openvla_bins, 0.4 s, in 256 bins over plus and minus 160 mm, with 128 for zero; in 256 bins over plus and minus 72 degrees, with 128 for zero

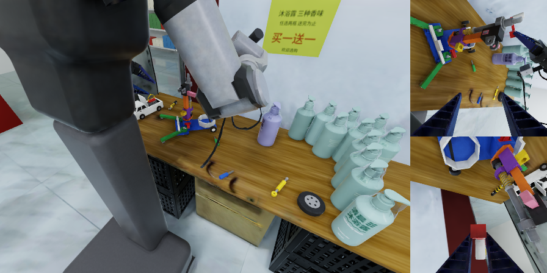R 28 -240 824, -37 18 91, -93 -3 -37, 21. L -225 -201 723, 79 32 53, 61 -56 -56, 59. Camera 585, 1 -77 -64

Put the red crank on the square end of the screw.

65 85 99 139 126 105 0 128 128 128 128 128 128 148
